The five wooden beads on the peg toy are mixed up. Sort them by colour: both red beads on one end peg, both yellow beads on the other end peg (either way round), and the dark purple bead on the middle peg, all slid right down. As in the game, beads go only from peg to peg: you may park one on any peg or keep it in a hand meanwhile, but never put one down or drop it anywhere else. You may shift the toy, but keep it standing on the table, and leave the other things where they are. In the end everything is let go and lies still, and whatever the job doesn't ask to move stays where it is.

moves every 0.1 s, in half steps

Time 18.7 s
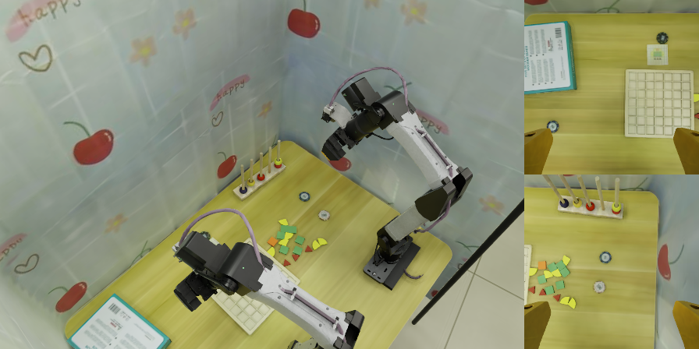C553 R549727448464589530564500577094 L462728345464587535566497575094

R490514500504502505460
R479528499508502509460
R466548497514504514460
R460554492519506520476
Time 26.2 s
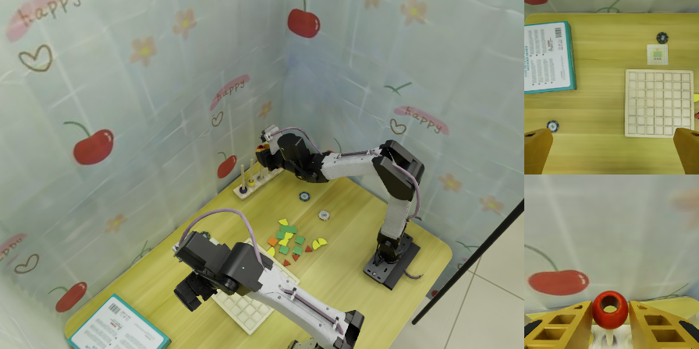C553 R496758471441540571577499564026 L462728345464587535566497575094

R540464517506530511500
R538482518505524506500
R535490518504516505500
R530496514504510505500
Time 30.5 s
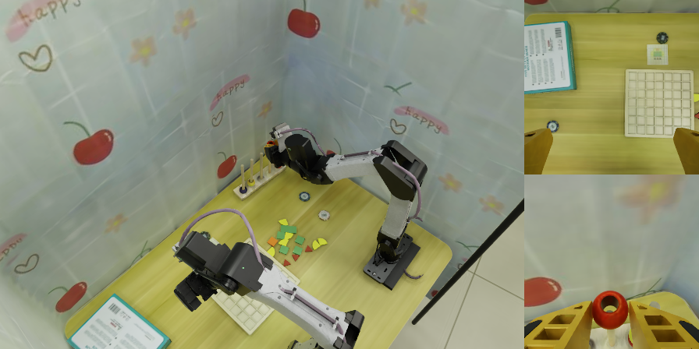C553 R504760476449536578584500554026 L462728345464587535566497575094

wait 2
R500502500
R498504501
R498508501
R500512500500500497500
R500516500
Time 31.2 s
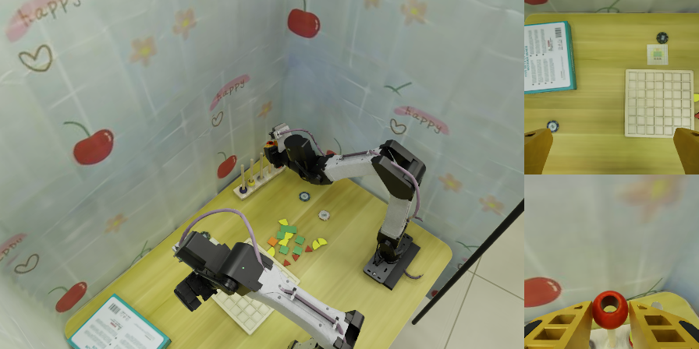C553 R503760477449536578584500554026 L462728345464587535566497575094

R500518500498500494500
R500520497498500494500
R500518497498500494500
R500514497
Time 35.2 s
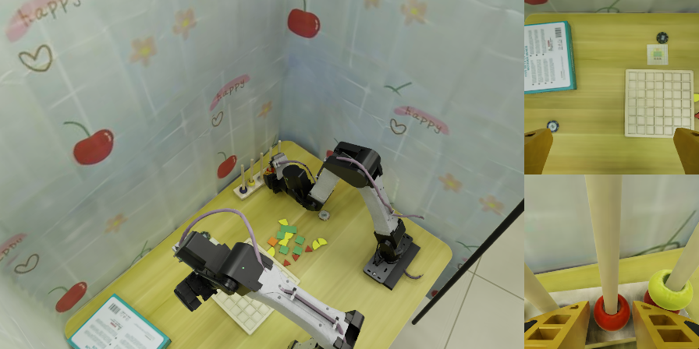C553 R503795476449536578584500555032 L462728345464587535566497575094

R500498503
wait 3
R503490497
R506482492
R518474475
R529466456
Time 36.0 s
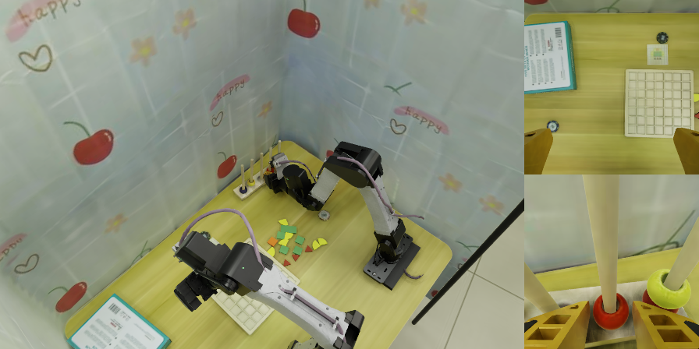C553 R504795476449536578584500555032 L462728345464587535566497575094

R515464423500496503500
R494472401501492502500
R468486392498492501500
R462494399498494501500
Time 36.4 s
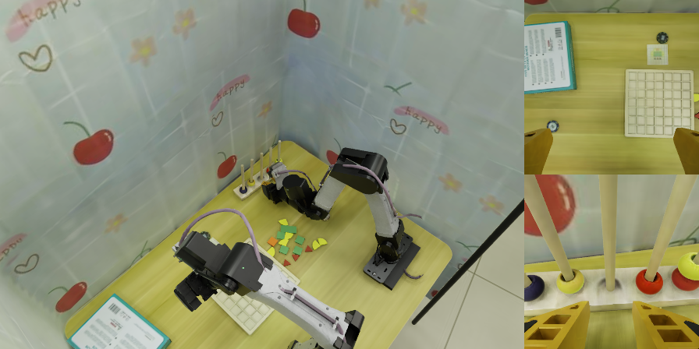C553 R500792461443536573579500562032 L462728345464587535566497575094

R453494414498496501500
R444494425500498503500
R438494452501498504500
R442502473501498504500
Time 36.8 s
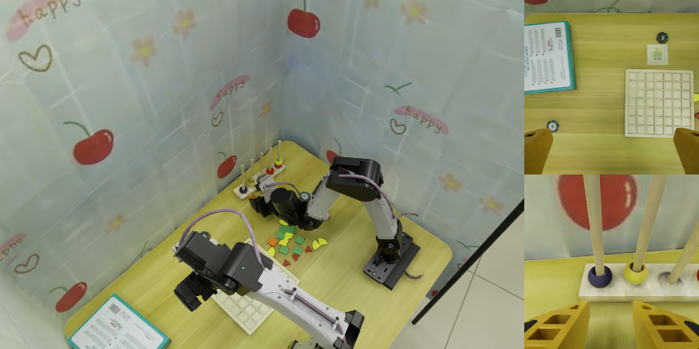C553 R489792449437535570575501567032 L462728345464587535566497575094

R467514501
R483514517
R491510518
R493508514
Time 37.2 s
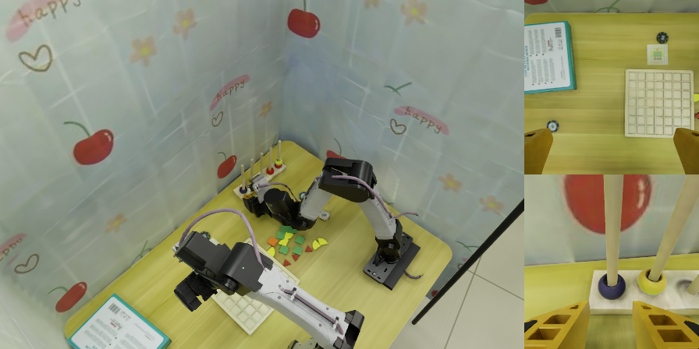C553 R484793451437535570575501567032 L462728345464587535566497575094

R496508508
R498506501
R502506499
R502504499
R502504499
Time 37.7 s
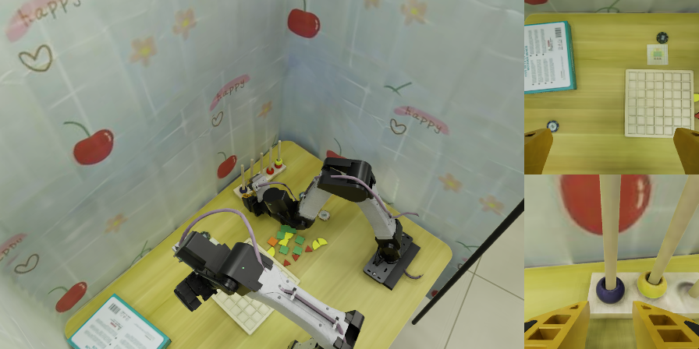C553 R484793451438535570575501566032 L462728345464587535566497575094

R502504499
hold
hold
hold
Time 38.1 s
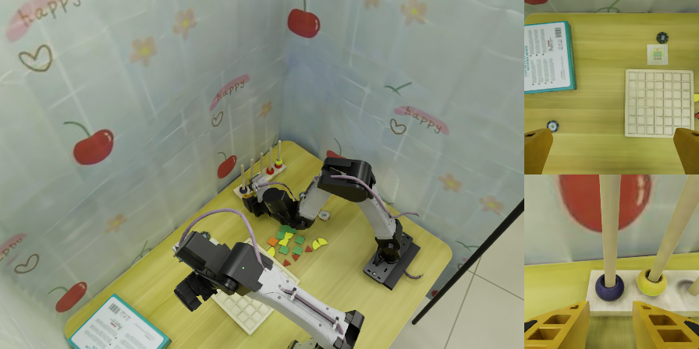C553 R484794451438536570575500566032 L462728345464587535566497575094

hold
R494502505
R489504512
R485510517
R485514520500502497500
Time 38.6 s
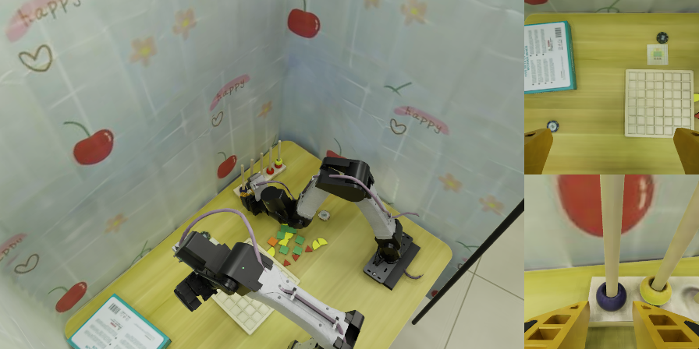C553 R482794453438535570575501566032 L462728345464587535566497575094

R487514516
R489508512
R493506511
R496506508
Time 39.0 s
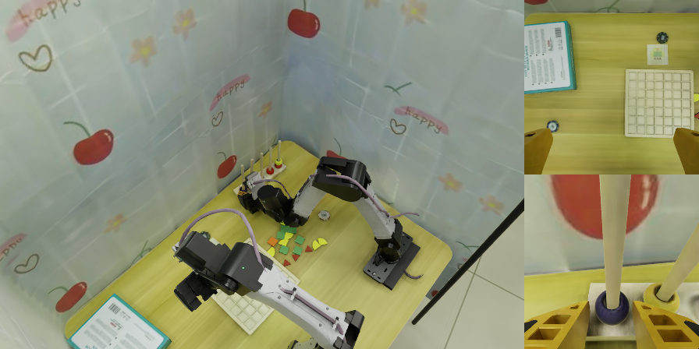C553 R480795455438535571576501565032 L462728345464587535566497575094

R499506506
R500506503
R500506503
R501506502
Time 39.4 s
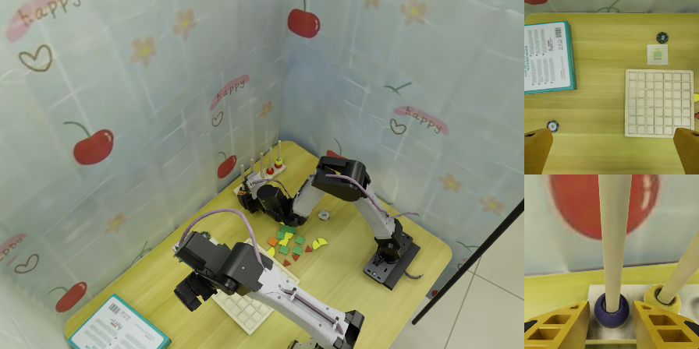C553 R480795455439535571576501566032 L462728345464587535566497575094

R501506502
hold
hold
hold
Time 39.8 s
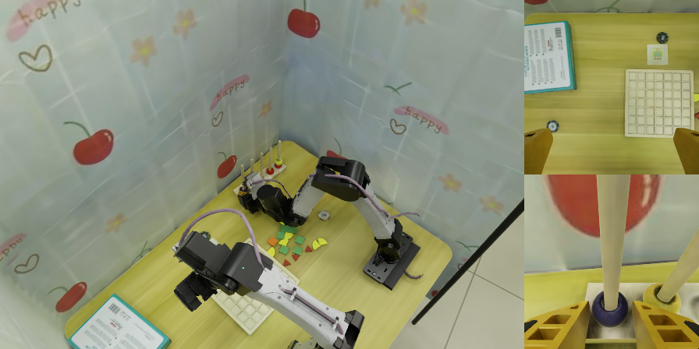C553 R480796455439536570575500566032 L462728345464587535566497575094

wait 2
R500500500498500501495
R500500500498500501495
R500500500500500500490
R500500500500500500490
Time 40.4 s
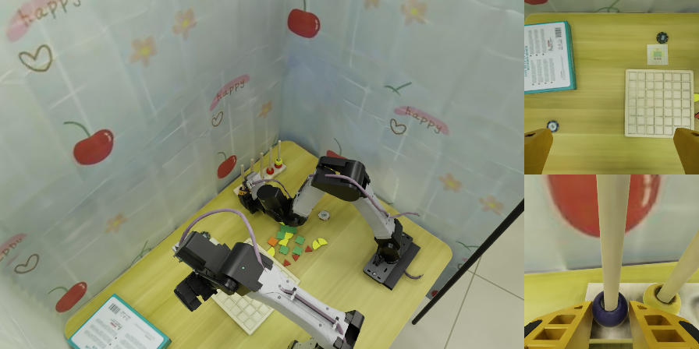C553 R480796455439536570575500566026 L462728345464587535566497575094

R500500500500500500490
R500500500500500500495
R500500500500500500495
R497486500500500500495
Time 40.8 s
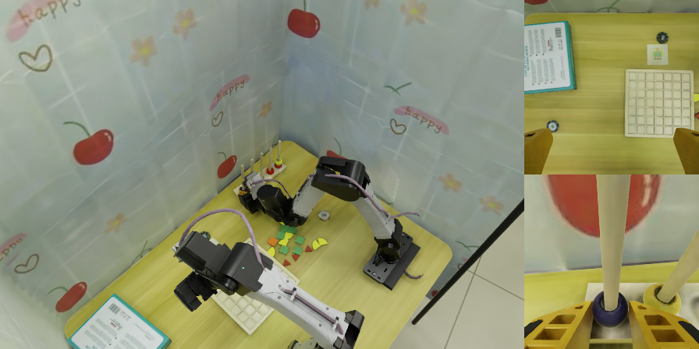C553 R480796455439536570575500566026 L462728345464587535566497575094

R494474499500498500505
R496450501
R498426501
R497394503502498506500
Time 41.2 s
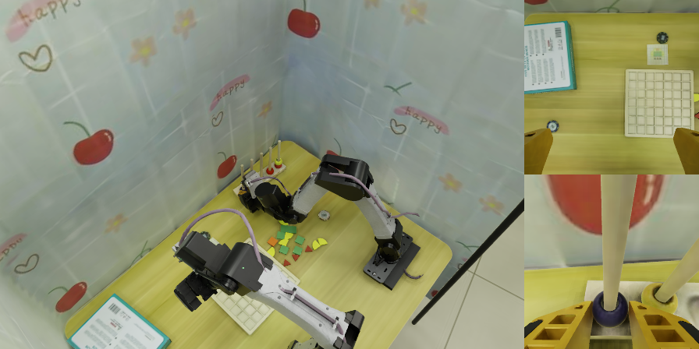C553 R480795455441541569575497566026 L462728345464587535566497575094

R494366505504500512500
R489348506505500516500
R491348508505500516500
R495354507504500515500
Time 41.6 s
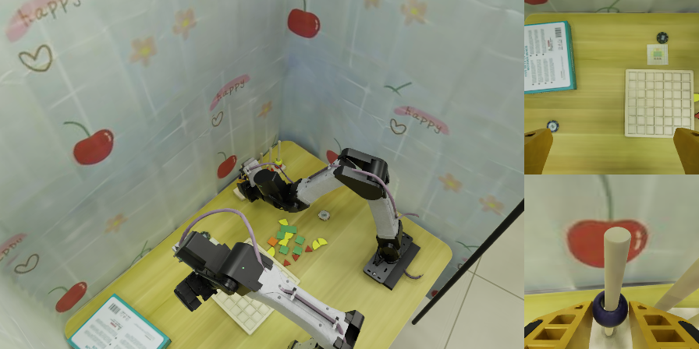C553 R480778456440541569575497566026 L462728345464587535566497575094

R497358505506500513500
R497364503506500513500
R496370501506500513500
R498388501506500513500
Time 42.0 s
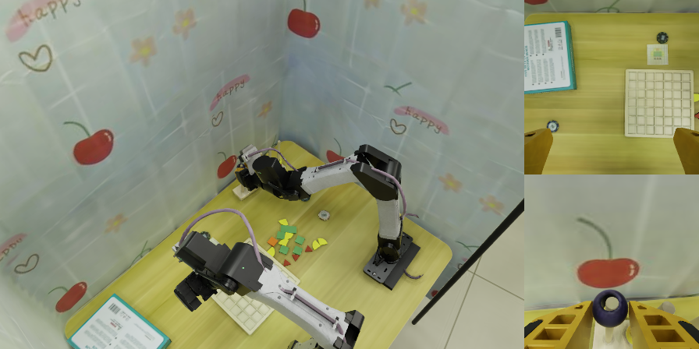C553 R479766457440541569575497566026 L462728345464587535566497575094

R500402500506500513500
R514420504504502512500
R524430511504504512500
R543438524504506512500
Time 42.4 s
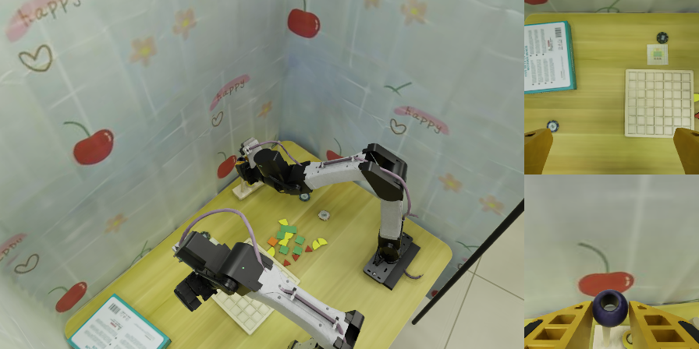C553 R480757458440539570576499565026 L462728345464587535566497575094

R556446534505506509500
R577464543504504505500
R588486547501502502500
R583500541501502502500
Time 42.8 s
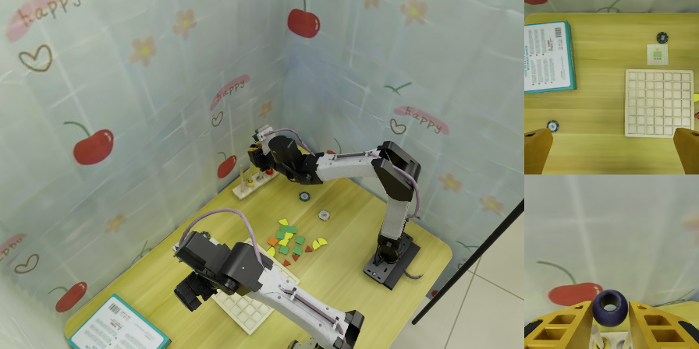C553 R492753468443537574579500561026 L462728345464587535566497575094

R569502534
R551502518503498500500
R539502510
R525502503
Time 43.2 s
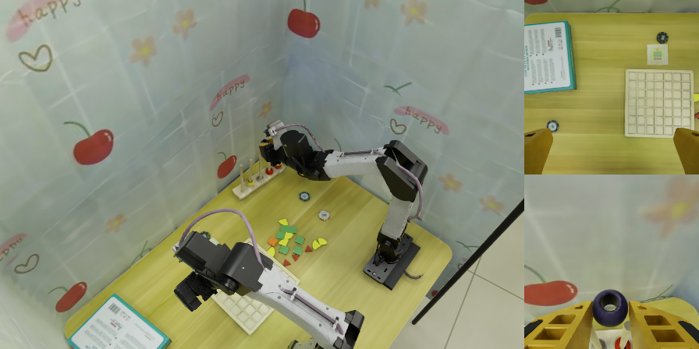C553 R499755474445538575581500559026 L462728345464587535566497575094

R520504499
R519506498
R519508498
R517508496
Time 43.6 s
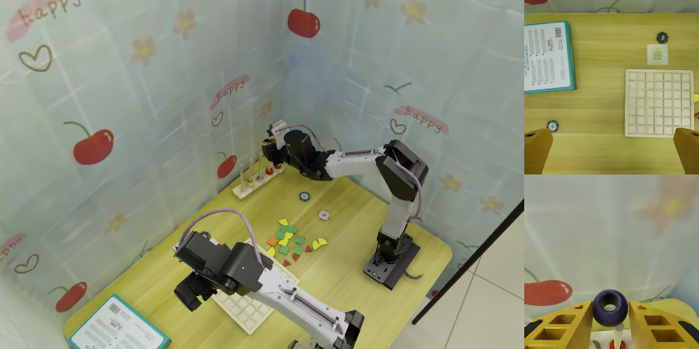C553 R501756476444537574580500560026 L462728345464587535566497575094

R517508496
R515508496
R515508496
R512506493
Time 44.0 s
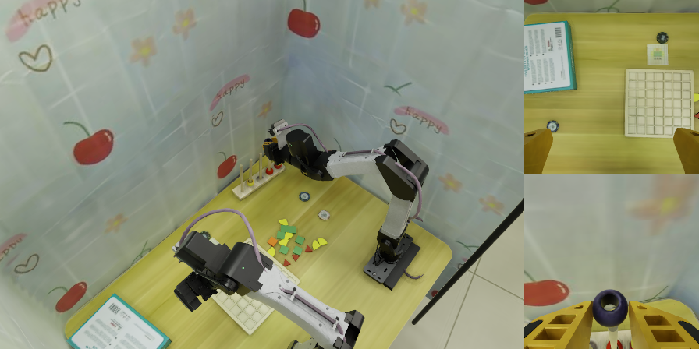C553 R502757477444536574580500560026 L462728345464587535566497575094

R511506491
R511504491
R511504491
R511504491
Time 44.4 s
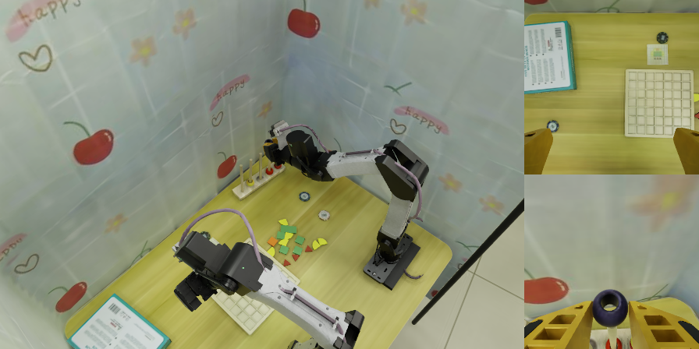C553 R502758476444537574580500560026 L462728345464587535566497575094

R508498494
R505490496
R503486497
R502490499
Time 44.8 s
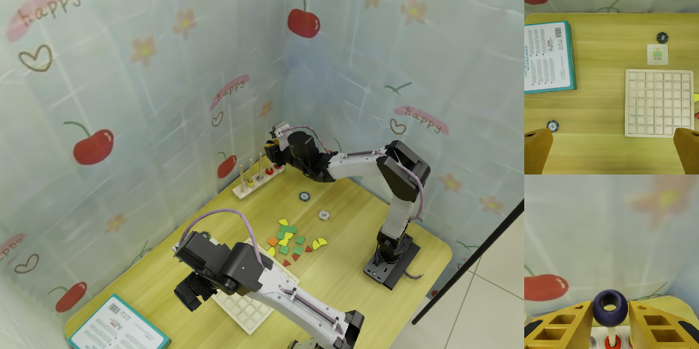C553 R503758476443536574579500561026 L462728345464587535566497575094

hold
hold
hold
R497506497500504500500
R495508494498506501500
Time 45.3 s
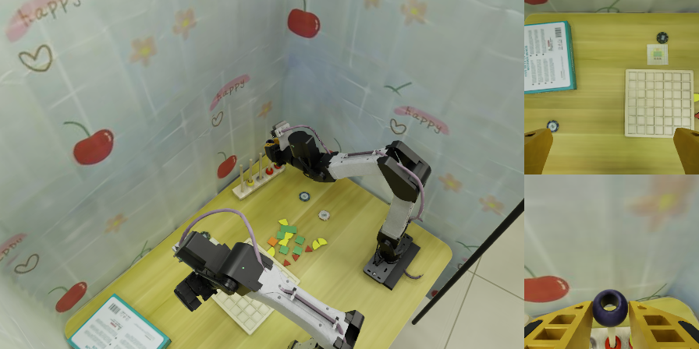C553 R503757476443536574580500561026 L462728345464587535566497575094

R496512493
R499516496
R498518494
R496518495
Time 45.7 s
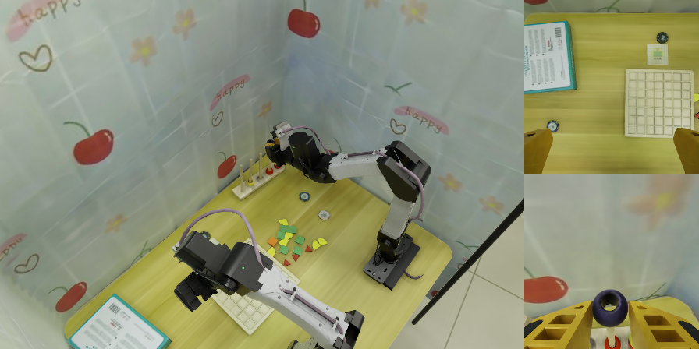C553 R503758476444535575580500560026 L462728345464587535566497575094

R496518495
R496516495
R496516495
R496516495
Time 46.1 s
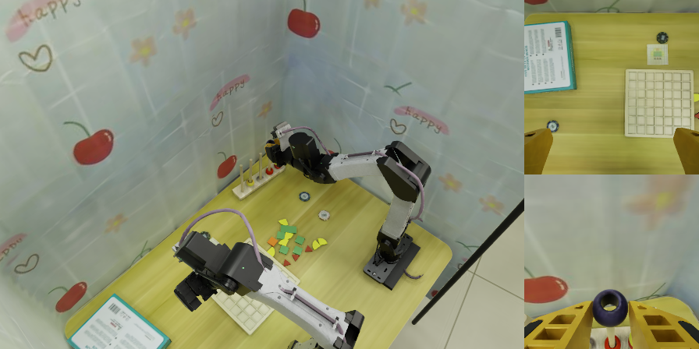C553 R503758475444535575580500560026 L462728345464587535566497575094

R496516495
R496516498
R498514501
R498512501
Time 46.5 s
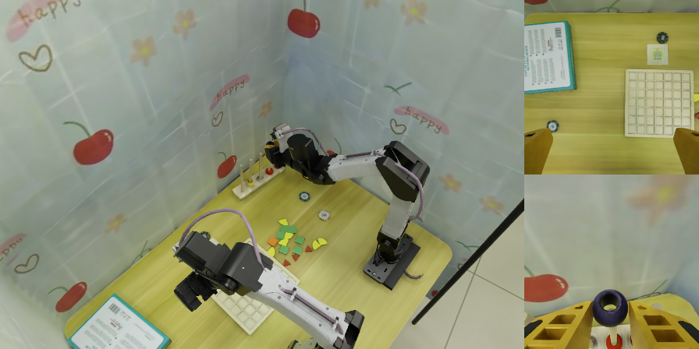C553 R503759475445536576581501559026 L462728345464587535566497575094

R498506501
hold
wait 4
R497502500
R497504500
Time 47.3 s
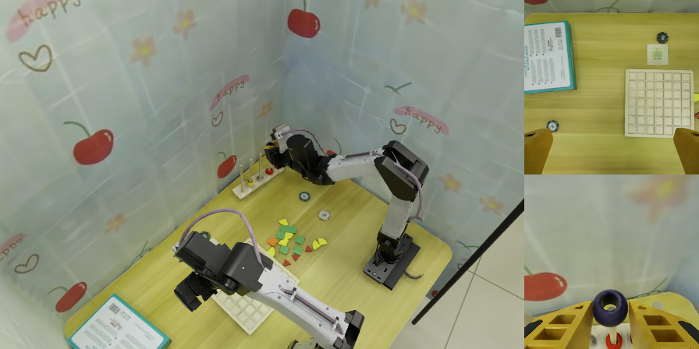C553 R503760475445536576581501558026 L462728345464587535566497575094

R498508501500500497500
R498510501
R500512500499500496500
R500512500
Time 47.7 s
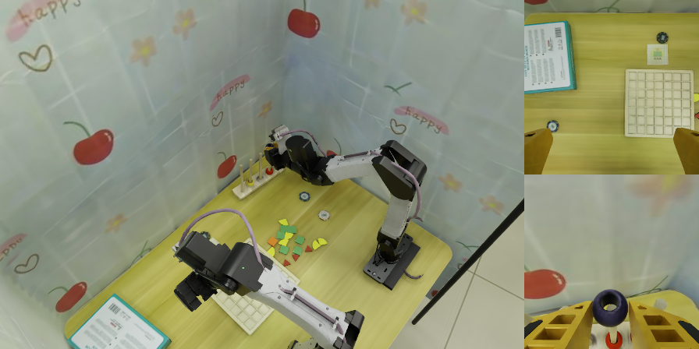C553 R503762475446537575581500558026 L462728345464587535566497575094

R500512500
R500514500499500496500
R500512500
R500508500
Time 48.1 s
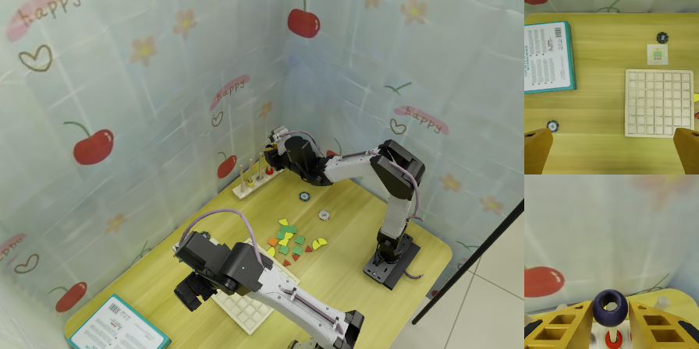C553 R503763475446538575581500558026 L462728345464587535566497575094

R502504499
hold
hold
R504518499501500502500
R508534501504502505500
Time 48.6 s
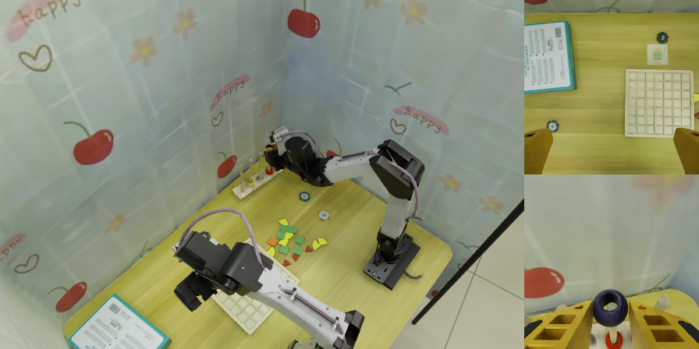C553 R503764475446536576581501558026 L462728345464587535566497575094

R508564501
R508588501
R506596501
R507596502
